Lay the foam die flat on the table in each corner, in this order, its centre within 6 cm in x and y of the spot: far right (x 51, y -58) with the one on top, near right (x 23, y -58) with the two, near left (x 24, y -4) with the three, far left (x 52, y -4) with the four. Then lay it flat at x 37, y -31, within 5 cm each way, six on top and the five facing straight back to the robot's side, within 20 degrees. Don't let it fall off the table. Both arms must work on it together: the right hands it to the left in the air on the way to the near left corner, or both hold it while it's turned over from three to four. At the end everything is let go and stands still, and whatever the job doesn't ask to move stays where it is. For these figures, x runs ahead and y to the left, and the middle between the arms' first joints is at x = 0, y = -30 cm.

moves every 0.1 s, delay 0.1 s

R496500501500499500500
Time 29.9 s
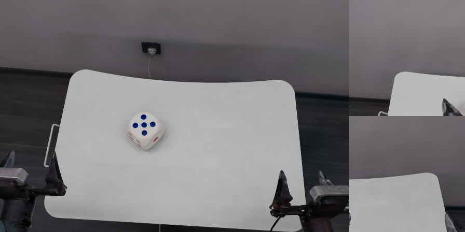C567 R574669293496518598599511502088 L426663300502509600600497499088

R492500503500498499500
R475500509500493498500
R459500515500488497500
R445499520501485497500
R439497524503483497500
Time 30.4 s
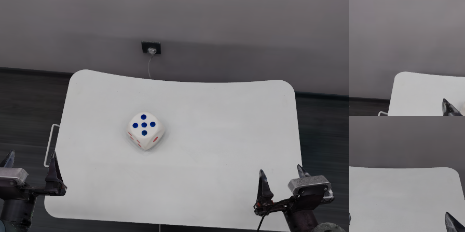C567 R557675297480527594598507519088 L426663300502509600600497499088

R435495526505482498500
R434496527505482498500
R433502526504481498500
R432509524502480498500
R431516522501479498500
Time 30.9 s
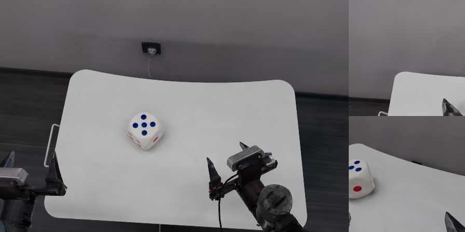C567 R529679308456531584589502545088 L426663300502509600600497499088

R431519521501479497500
R438521518500481497500
R444521516500482497500
R464515510500488498500
R481510503500493499500
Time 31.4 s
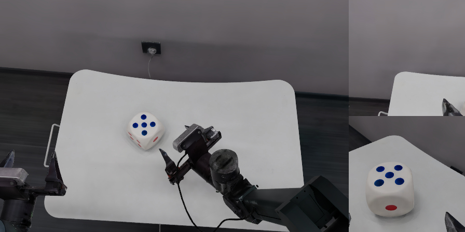C567 R498691319434535566570499571088 L426663300502509600600497499088

R493503501
R497500500
R498498500
hold
R499498500
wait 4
R497500499
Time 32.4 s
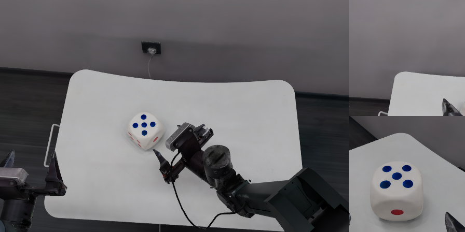C567 R496692320433536565569499572088 L426663300502509600600497499088

R496501499
R492505501
R490508504
R488511508
R488512511
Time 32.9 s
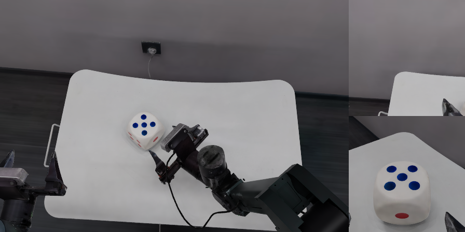C567 R493694320432535564568499574088 L426663300502509600600497499088

R488513512
R487513512
R487514512
R487514512
R488514511
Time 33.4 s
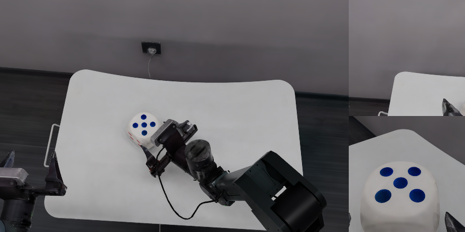C567 R486701326432535564568498574088 L426663300502509600600497499088

R488513511
R489512510
R490511509
R494507506
R497504504
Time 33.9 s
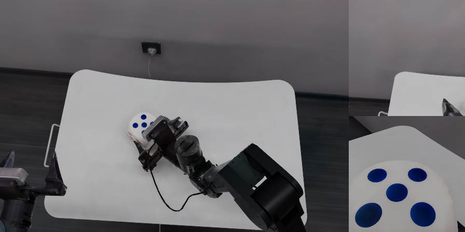C567 R481708331432535564568498574088 L426663300502509600600497499088

R499501502499501500460
R500501501499501500460
R501501500499501500460
R501501500499501500460
R501494500499501500460
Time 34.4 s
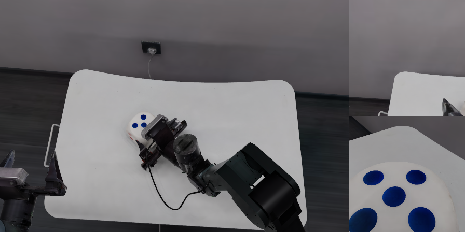C567 R480708332432535564568498573073 L426663300502509600600497499088

R501488500499501500460
R501478500
R500470501
R499474501
R500482500
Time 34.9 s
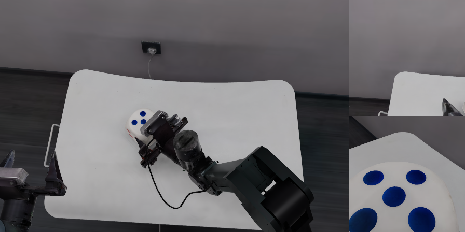C567 R480700331432535564568498573073 L426663300502509600600497499088

R501492499
R501494500
R500496501
R500495501
R500495501
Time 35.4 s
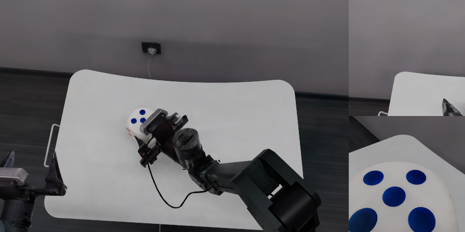C567 R481699331432536564568498573073 L426663300502509600600497499088

R500495501
R500495501
R500495501
R500495501
R499495501
R499497501
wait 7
R504499501499499498490
R508499502498499496490
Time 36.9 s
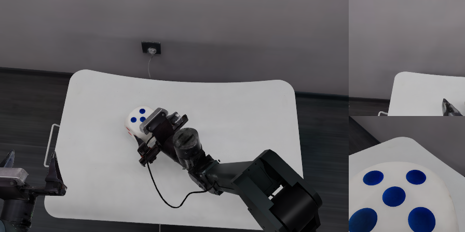C567 R481697331432536564568499573073 L426663300502509600600497499088

R527501505495495487490
R545503508492492478490
R562505512489489470490
R568508509486486465490
R572512505483484463490
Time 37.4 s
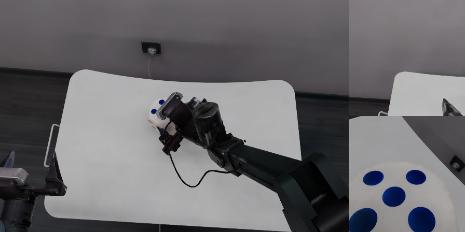C567 R499695338441560555561489578073 L426663300502509600600497499088

R573513501482483462490
R574512500482483463490
R575514499481484462490
R576514499481484462490
R576511499481484462490
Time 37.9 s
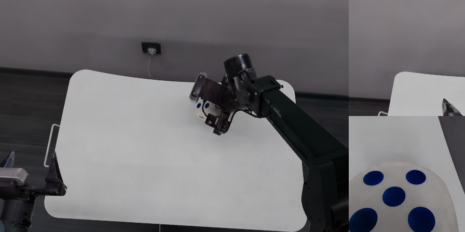C567 R532696345477593527535482592073 L426663300502509600600497499088

R576514499480485463490
R576518500480486463490
R566522497482487468490
R556522496484489473490
R534520495489492484490
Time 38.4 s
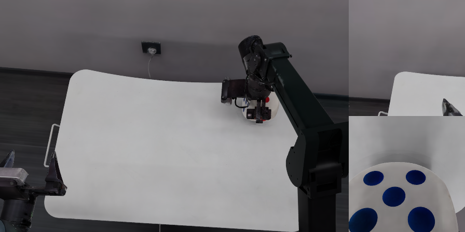C567 R564703349526597504509493599073 L426663300502509600600497499088

R519519493492496491490
R507514493495498496490
R504513494496498498490
R503509493496499499490
R503507493496499498490
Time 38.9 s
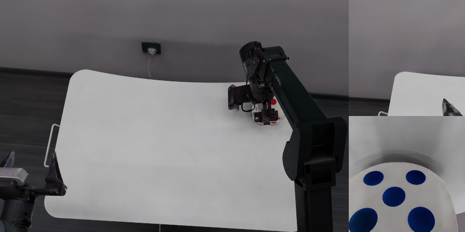C567 R571709349535594501504497600073 L426663300502509600600497499088

R504505492495499498516
R504504492495499498516
R503503492495499499513
R503503492496499499500
R503504491495499499500
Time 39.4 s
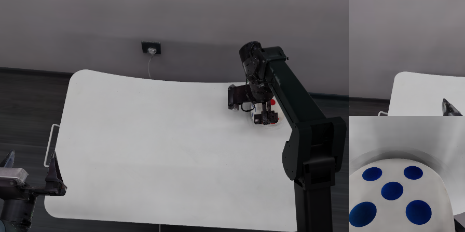C567 R571710349535594502504497600087 L426663300502509600600497499088

R503503491495499499500
R503502492496499499500
R503503492496499499500
R503502492496499499500
R503501493496500499500
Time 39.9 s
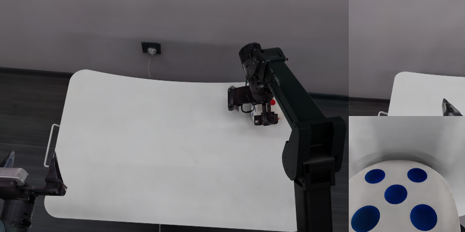C567 R571711349535594501503498600087 L426663300502509600600497499088

R503501492496500499500
R503501492496499499500
R503502492495499499500
R503501492496500499500
R503502492496500499500
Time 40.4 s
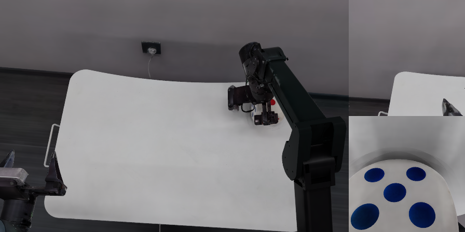C567 R571710349535594501503497600087 L426663300502509600600497499088

R503503491496499499500
R503502492496499499500
R503501493496500499500
R503500493496500499500
R503501492496500499500
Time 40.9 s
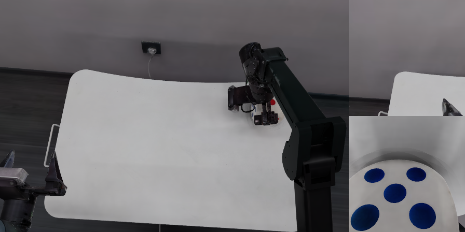C567 R571710349535594502503497600087 L426663300502509600600497499088

R503503491496499499500
R503503492496499499500
R503501493496500499500
R503500494496500499500
R503501492496499499500
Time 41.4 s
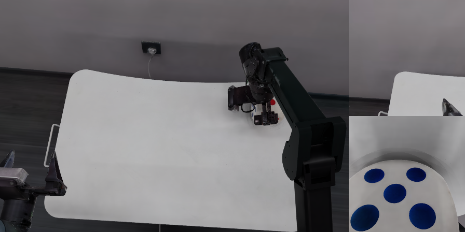C567 R571710349535594502503497600087 L426663300502509600600497499088

R503504491495499499500
R503503491495500499500
R503502492496500499500
R503503491495500499500
R503504491495499499500
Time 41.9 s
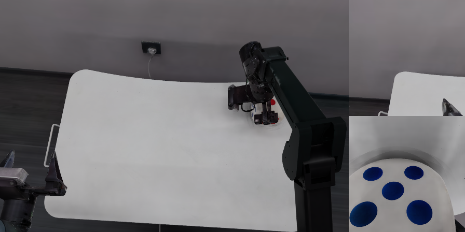C567 R571710349535594501503497600087 L426663300502509600600497499088

R503503492496499499500
R503504491496500499500
R503503492496500499500
R502499493496500499500
R501497493496499499500
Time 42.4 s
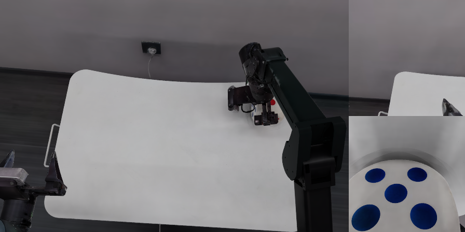C567 R571710349535594501503498600087 L426663300502509600600497499088

R496486492496499499500
R492477491495499499500
R490470491496501499500
R491471489495503499500
R497480484497513502500
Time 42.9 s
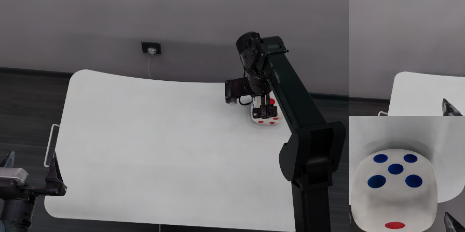C567 R567699351535594503503495600087 L426663300502509600600497499088

R502488480498522505500
R506491478501535509500
R510488479504545510500
R511489481504550511500
R509492481502552511500
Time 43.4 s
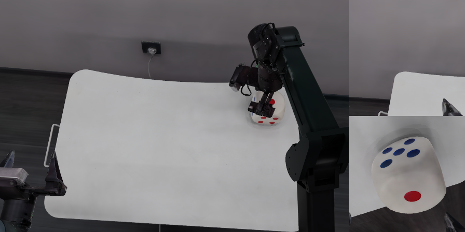C567 R568692346524597496549491587087 L426663300502509600600497499088

R508495483500552511500
R508495484499553510500
R507497486497553510500
R507498489496553510500
R507500492494553510500
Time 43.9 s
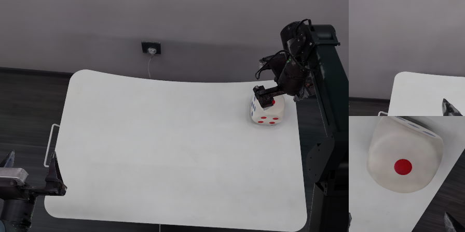C567 R574689342502600490598500522087 L426663300502509600600497499088

R507500493493552510500
R506502495491552511500
R505503497489552511500
R504505500487552511500
R504509501485551512500
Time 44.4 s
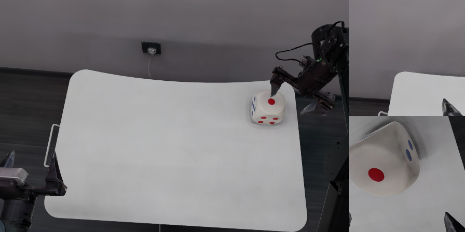C567 R578689342478597492581513443087 L426663300502509600600497499088

R504512504484550513500
R504513506483550514500
R502513506482544513500
R501512506482539512500
R500509502487526509500
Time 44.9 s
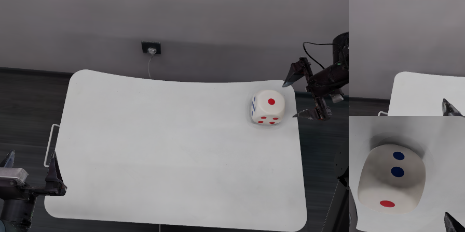C567 R582694346457590498517506402087 L426663300502509600600497499088

R498506499491515506500
R498504496494507504500
R497503494495503503500
R497503493496501502500
R498503493496500502500
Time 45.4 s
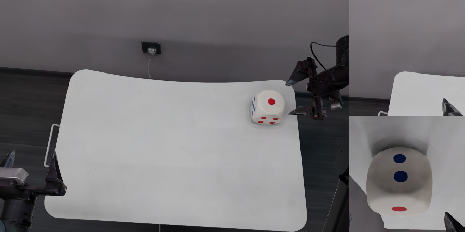C567 R582695347452588501498500400087 L426663300502509600600497499088

R498503494496500502500
R498502494497500502500
R498503492496500502500
R497503492496500502500
R498501493497500502500
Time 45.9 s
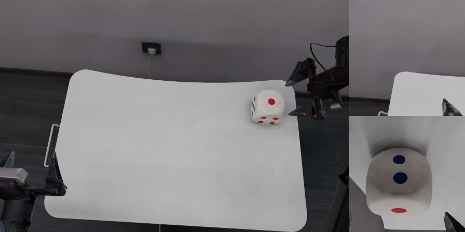C567 R582696347452588501498500400087 L426663300502509600600497499088

R498502493497500502500
R498500494497500502500
R498499494497500502500
R498499494497500502500
R497500494497500502500
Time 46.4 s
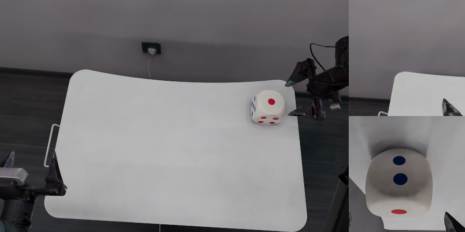C567 R582696347452588501498500400087 L426663300502509600600497499088

R497500494497500502500
R498500495497500502500
R499501495
R499502495
R499503495
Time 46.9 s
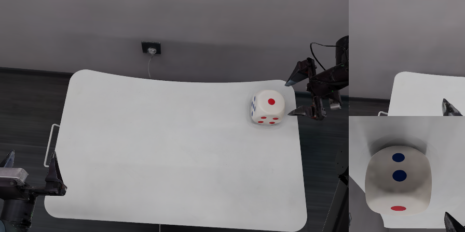C567 R581695347451587501498499400087 L426663300502509600600497499088

R499503495
R499503495
R499503495
R499503495
R499503495
R499503495
R499503497497501501500
R499503499497502501500
R498503501498503501500
R497503502498503501500
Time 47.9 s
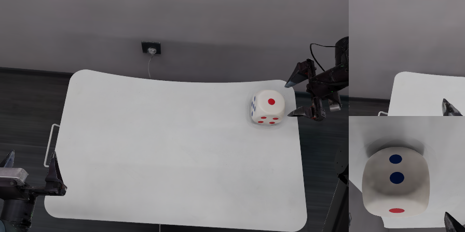C567 R581696347450587499496497400087 L426663300502509600600497499088

R495508502
R493512501
R489515500
R488516501
R489514502
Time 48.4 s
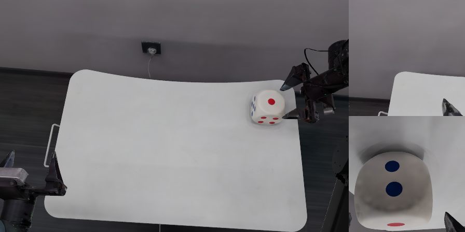C567 R578701346449586498494494400087 L426663300502509600600497499088

R489513502
R489513501
R489512502
R491511502
R492510502
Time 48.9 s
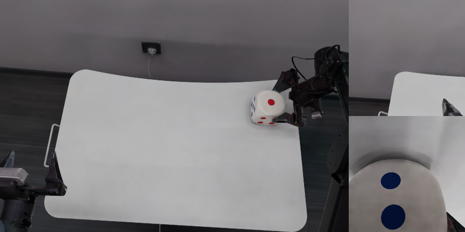C567 R574709347449586498494495400087 L426663300502509600600497499088

R494507501
R496504500
R498502500500500500460
R498500500500500500460
R499499499500500500460
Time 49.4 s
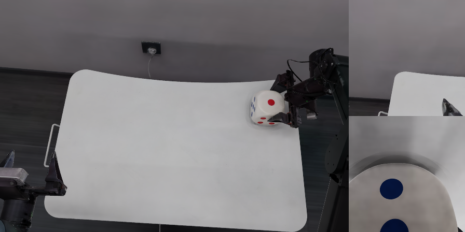C567 R572711347450586499494496400076 L426663300502509600600497499088

R499499499500500500460
R499492499500500500460
R499486499500500500460
R499476500
R499468501
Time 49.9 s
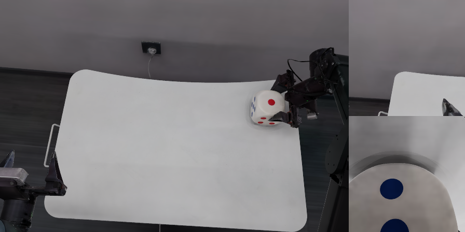C567 R572708347450586499494496400074 L426663300502509600600497499088

R499472500
R498480498
R498489498
R499493499
R499495500
